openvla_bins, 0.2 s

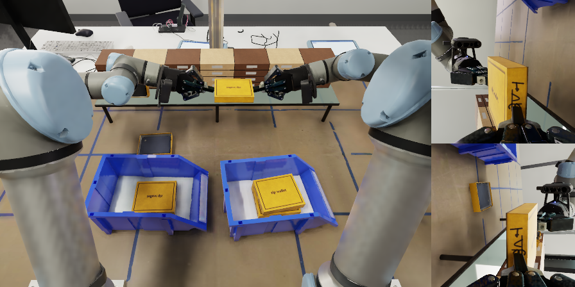R 138 -184 825, -95 20 23, -30 -66 -69, 0. L -18 -183 825, 95 18 24, -30 66 69, 0. Camera 759, 0 -62 -78

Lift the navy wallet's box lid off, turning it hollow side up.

128 128 128 87 135 136 0 128 128 128 87 121 119 0
